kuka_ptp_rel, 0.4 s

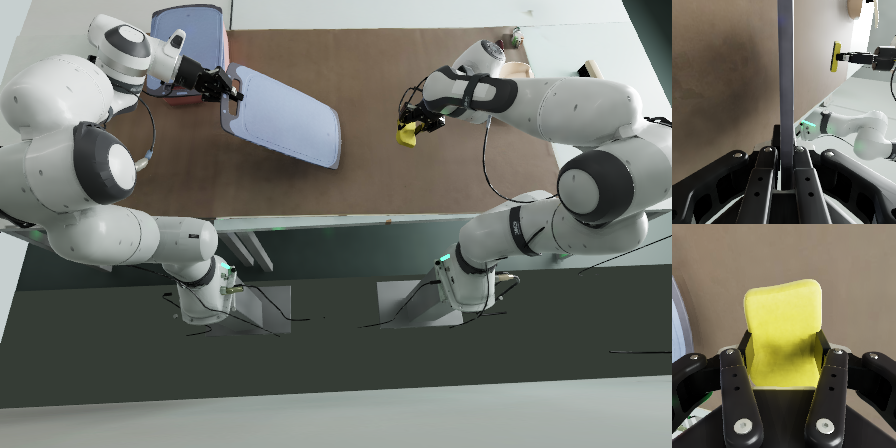R joints 23 -24 -7 -157 28 140 5, 376 -238 106, 5 39 -92, -14 -91 -39, 51. L joints -8 -18 10 -138 -51 100 30, 409 256 233, -11 -81 -57, -4 -57 82, 8. Camera -289 23 1041, 36 -2 -93, -4 -100 1

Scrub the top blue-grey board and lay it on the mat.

R: PTP_REL {A1 6.84, A2 17.51, A3 5.99, A4 12.10, A5 5.41, A6 8.35, A7 6.36}
R: GRIP(11.5)
L: PTP_REL {A1 0.49, A2 8.94, A3 0.93, A4 -1.30, A5 -3.96, A6 -0.62, A7 10.47}
L: GRIP(0.0)
